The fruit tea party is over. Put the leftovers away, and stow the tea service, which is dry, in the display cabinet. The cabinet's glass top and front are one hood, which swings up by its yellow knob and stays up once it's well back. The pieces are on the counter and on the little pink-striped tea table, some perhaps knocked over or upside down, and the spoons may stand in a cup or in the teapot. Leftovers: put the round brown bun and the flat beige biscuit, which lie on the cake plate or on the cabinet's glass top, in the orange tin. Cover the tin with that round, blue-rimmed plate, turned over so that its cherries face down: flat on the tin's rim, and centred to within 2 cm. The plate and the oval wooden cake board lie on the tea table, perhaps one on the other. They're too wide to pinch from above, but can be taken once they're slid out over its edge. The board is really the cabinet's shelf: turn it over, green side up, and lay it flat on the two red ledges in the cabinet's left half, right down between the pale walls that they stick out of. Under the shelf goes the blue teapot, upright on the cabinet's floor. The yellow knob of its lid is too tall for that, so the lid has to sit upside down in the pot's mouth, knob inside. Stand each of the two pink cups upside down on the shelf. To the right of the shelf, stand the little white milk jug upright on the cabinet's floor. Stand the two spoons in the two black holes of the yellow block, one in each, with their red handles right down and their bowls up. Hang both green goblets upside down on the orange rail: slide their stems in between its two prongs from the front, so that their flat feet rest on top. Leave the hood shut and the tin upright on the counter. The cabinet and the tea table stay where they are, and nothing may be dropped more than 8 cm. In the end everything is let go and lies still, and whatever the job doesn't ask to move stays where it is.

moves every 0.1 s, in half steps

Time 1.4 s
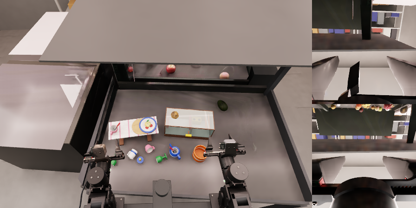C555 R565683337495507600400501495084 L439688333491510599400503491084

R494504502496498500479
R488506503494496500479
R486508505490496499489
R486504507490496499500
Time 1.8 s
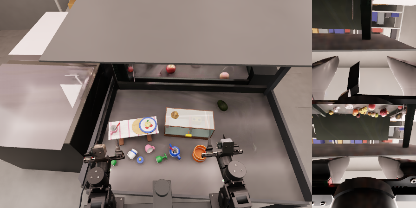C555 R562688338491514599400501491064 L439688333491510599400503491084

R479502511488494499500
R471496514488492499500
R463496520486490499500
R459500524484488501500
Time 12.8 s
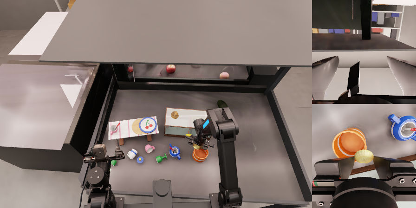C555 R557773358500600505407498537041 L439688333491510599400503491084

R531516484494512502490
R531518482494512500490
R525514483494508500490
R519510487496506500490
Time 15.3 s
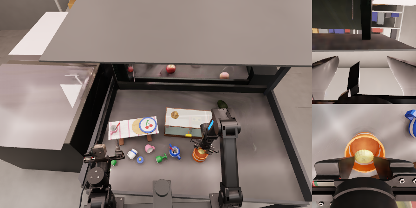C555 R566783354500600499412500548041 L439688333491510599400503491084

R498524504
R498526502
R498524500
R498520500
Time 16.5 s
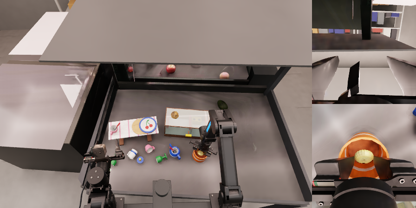C555 R566791355500600500412500547041 L439688333491510599400503491084

R500504498500498500514
R500504498500498500505
R498504498
R498502498
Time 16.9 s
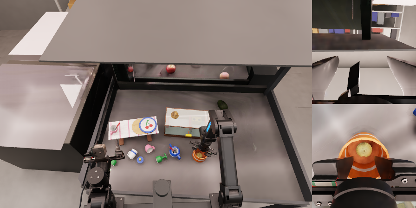C555 R566791355500600500412500547046 L439688333491510599400503491084

hold
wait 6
R500492500
R502484500
R502468500
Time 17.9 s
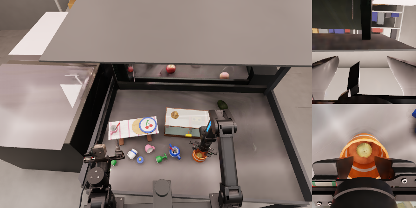C555 R565790354500600500412500547046 L439688333491510599400503491084

R502456502
R496440508
R491428514502498500500
R468422536506490498500
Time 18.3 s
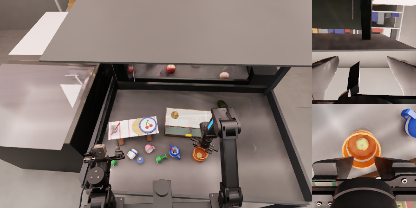C555 R564778356500600502411499545046 L439688333491510599400503491084

R451422555510482495500
R438424571514478493500
R440426577516478493500
R442430577516478493527
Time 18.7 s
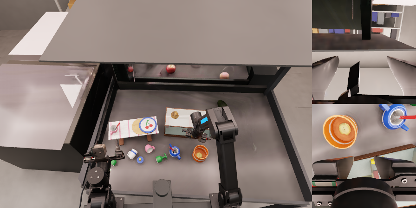C555 R552764370501599511405497532051 L439688333491510599400503491084

R440432579516476493527
R448444569514478493516
R457452560512482493500
R463458554510486495500
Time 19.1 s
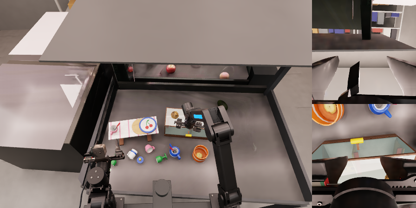C555 R541754382501598521402497518072 L439688333491510599400503491084

R476474537506490496500
R476476537506490496500
R470474546508488494500
R461466558512486495500
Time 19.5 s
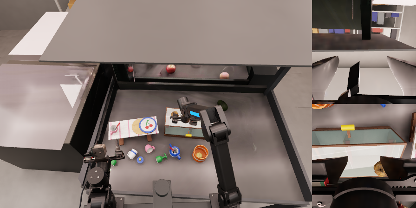C555 R535750390500597525401498511072 L439688333491510599400503491084

R474476539510490497500
R478484531506492496500
R482486535506492496500
R478482539508492496500
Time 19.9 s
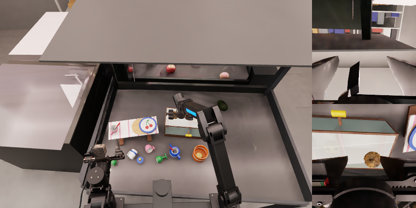C555 R529747397499596530400498504072 L439688333491510599400503491084

R482486531508494496500
R487490525506496496500
R493492518
R495494518504498498500
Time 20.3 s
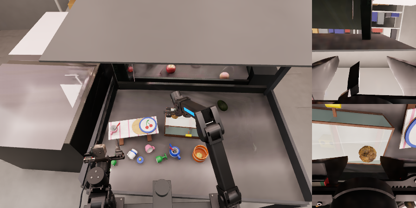C555 R526746400499595532400499501072 L439688333491510599400503491084

R495498520504498498500
R495500520
R495498520504498498500
R495498518
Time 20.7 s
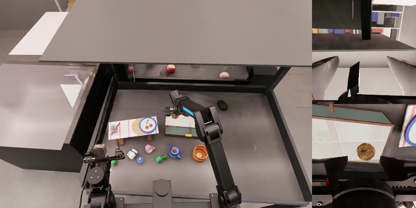C555 R525746402499594533400499499072 L439688333491510599400503491084

R497498514504498498500
R499500510
R499498510
R499498510
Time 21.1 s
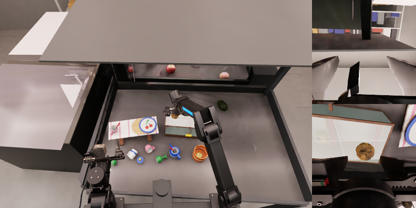C555 R525747403499594533400499498072 L439688333491510599400503491084

R499496510
R501494510
R502496508
R502496508
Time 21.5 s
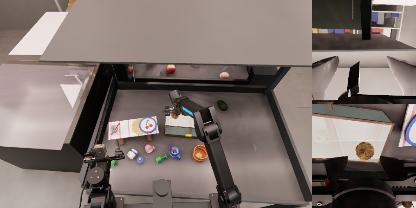C555 R525747403499594533400499498072 L439688333491510599400503491084

R502496506
R502498504
R500498502
hold
R502508506
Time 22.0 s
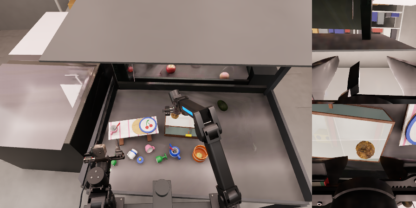C555 R525746404499594534400500499072 L439688333491510599400503491084

R503516510
R505530512
R503538514500498500500
R501540516
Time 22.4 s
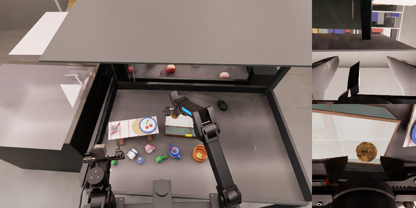C555 R525752406500594534400500498072 L439688333491510599400503491084

R499538516
R499528512
R498520506
R498508504
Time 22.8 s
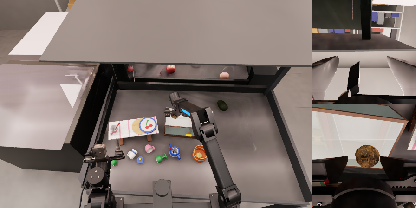C555 R525757408500594534400500498072 L439688333491510599400503491084

R498502502
R498500500500498500466
R498500500500498500466
R498500500500500500478
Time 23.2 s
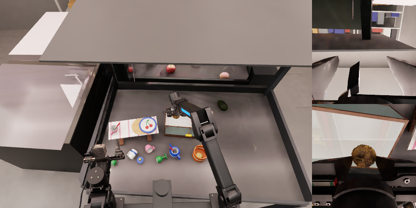C555 R525757409500594535400501497050 L439688333491510599400503491084

R498500500500500502488
R498500500500500502489
R498502500498500500489
R498488498
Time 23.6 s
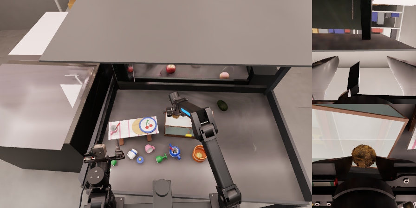C555 R525757409500594535400501497049 L439688333491510599400503491084

R500474496
R497466486
R493462478498502502490
R500476456494508502490
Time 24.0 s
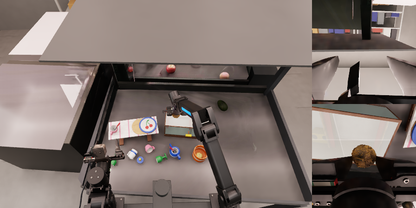C555 R525752406500594533400501498049 L439688333491510599400503491084

R511486439492512504490
R524496431490516503490
R531498436492516504490
R533500442494516504490
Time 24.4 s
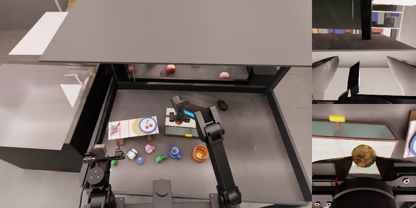C555 R530751392502596527400500506049 L439688333491510599400503491084

R537506444494516504490
R539510444494516506490
R543514442494514506490
R528506467496510504490
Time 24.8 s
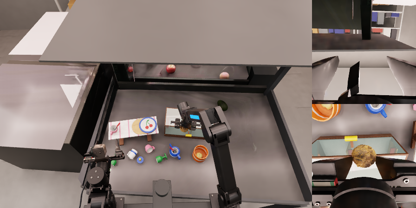C555 R538754381502598522401499514049 L439688333491510599400503491084

R528510469496510502490
R534516458496510502490
R547524444492514504490
R532512468496510504490
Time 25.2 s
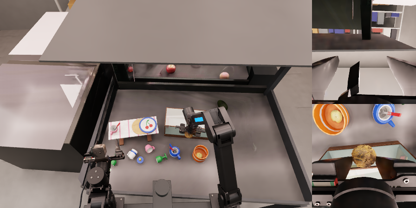C555 R545758373503598517402499521049 L439688333491510599400503491084

R530512472496510504490
R536520464496510502490
R551530449492514502490
R534520466494510502490
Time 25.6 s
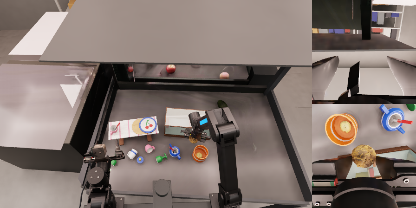C555 R552762366503599513404499527049 L439688333491510599400503491084

R532520472496510504490
R538530466494512504490
R548538455490516503490
R534526466492512502490
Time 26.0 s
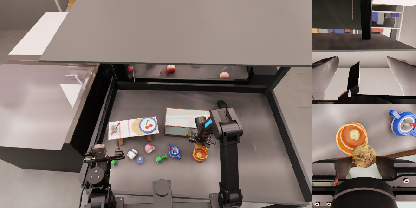C555 R559767360502600509406499534049 L439688333491510599400503491084

R523522475494510502490
R519524479494510502490
R521526475492512502490
R517520479492510502490
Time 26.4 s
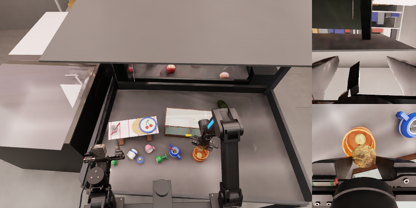C555 R563772357502600505408500540049 L439688333491510599400503491084

R515514483494508504490
R511512487496506502490
R509508490496506502490
R505510490496506502490
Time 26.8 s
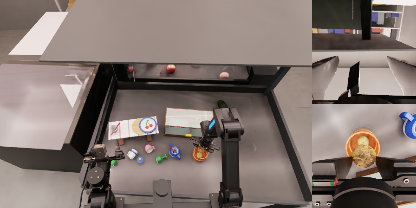C555 R565774355501600503410500543049 L439688333491510599400503491084

R505512490494508502490
R505514490494508502490
R505510490494508502490
R502504492496506502490
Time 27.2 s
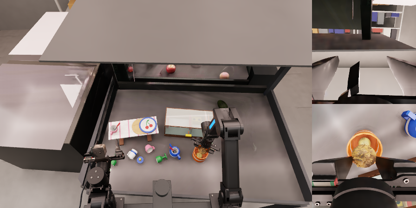C555 R566776354501600501411500546049 L439688333491510599400503491084

R500500492
R498500494
R500498494
R500498494
R500500494
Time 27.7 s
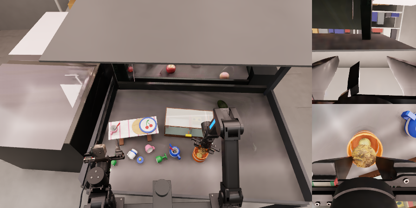C555 R566776354500600500412500547049 L439688333491510599400503491084

R500500496
hold
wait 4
R500506500
R500514500
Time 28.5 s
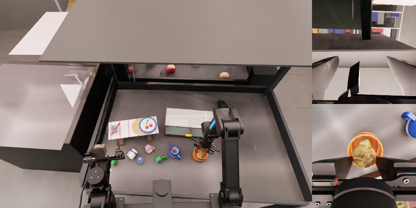C555 R566777353500600500412500547049 L439688333491510599400503491084

R498526500
R498534502
R498522506
R498518506
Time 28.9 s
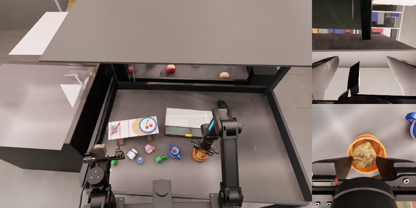C555 R566782353500600499412500548049 L439688333491510599400503491084

R498520508
R498522504
R498518504
R498516506
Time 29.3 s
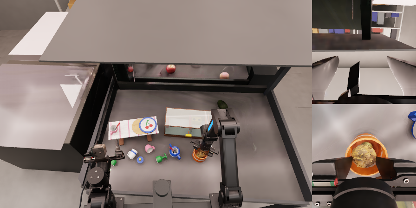C555 R566785353500600499412500548049 L439688333491510599400503491084

R498518506
R496518504
R496512504
R498508504
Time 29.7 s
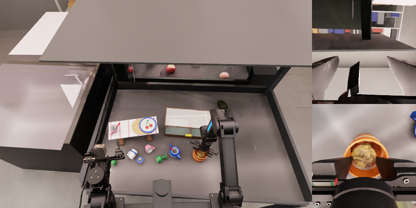C555 R566787353500600499412500547049 L439688333491510599400503491084

R498506506
R498504504
R500502504
R500502504500498500514
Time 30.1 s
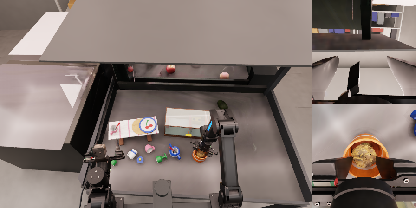C555 R566788353500600500412500547050 L439688333491510599400503491084

R498502502500498500505
hold
hold
hold
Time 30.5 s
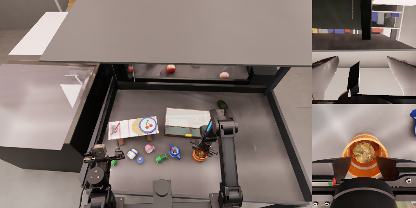C555 R566788353500600500412500547054 L439688333491510599400503491084

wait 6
R500492500
R500484500
R500468500
R502456502
R500454508504498498500
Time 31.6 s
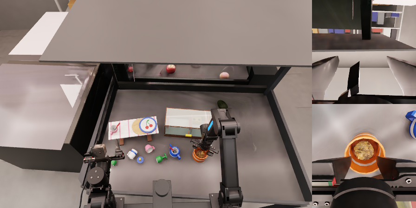C555 R566782354500600500412500547054 L439688333491510599400503491084

R497458510506496496500
R487474523516486493500
R478486537527480487500
R471488549535476486500
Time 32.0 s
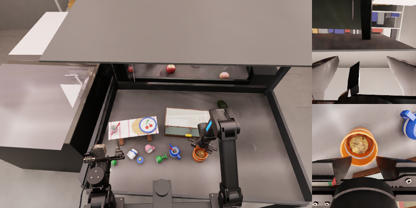C555 R562778357503599510408499539054 L439688333491510599400503491084

R469482556539476486500
R467474558541476488508
R465470556541478488508
R459462552541478488505
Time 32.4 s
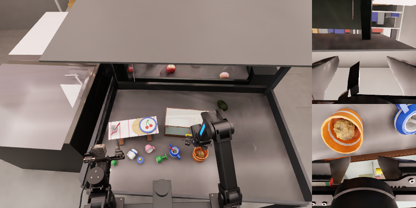C555 R555774365506594533403498523061 L439688333491510599400503491084

R457458550543480488500
R462458544539484490500
R466458538534486492500
R478466529524492495500
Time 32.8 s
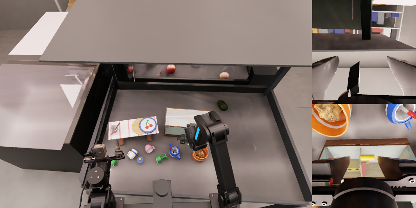C555 R547769371506585552401500511061 L439688333491510599400503491084

R487476521516496497500
R497486514510500499500
R502490508506500498500
R504492508
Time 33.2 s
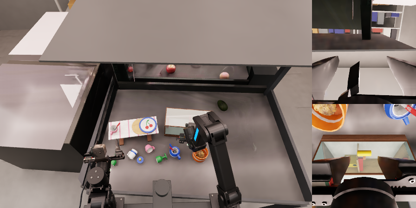C555 R546767372505583555400500510061 L439688333491510599400503491084

R504492508
R502492508
R502492508
R502494506
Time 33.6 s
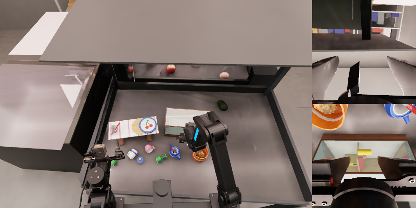C555 R546766373506582556400500510061 L439688333491510599400503491084

R502496504
hold
hold
hold
hold
